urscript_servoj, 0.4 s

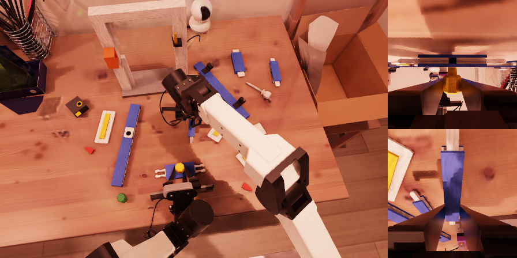R joints 30 145 136 -63 14 37, 508 -58 59, 36 -4 -93, 16 99 2, 19. L joints -59 119 48 39 -53 -27, 341 4 41, 94 -2 -34, 2 100 0, 26. Camera 152 -4 752, 40 -7 -91, -16 -99 0
servoj([0.5255, 2.5385, 2.3664, -1.0910, 0.2367, 0.6492]) # right
rq_move(199) # right
servoj([-1.0296, 2.0780, 0.8447, 0.6798, -0.9306, -0.4763]) # left
rq_move(180) # left

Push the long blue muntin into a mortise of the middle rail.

servoj([0.6114, 2.5768, 2.4153, -1.1179, 0.2334, 0.6310]) # right
rq_move(255) # right
servoj([-1.0305, 2.0899, 0.8395, 0.6460, -0.8873, -0.4829]) # left
rq_move(255) # left
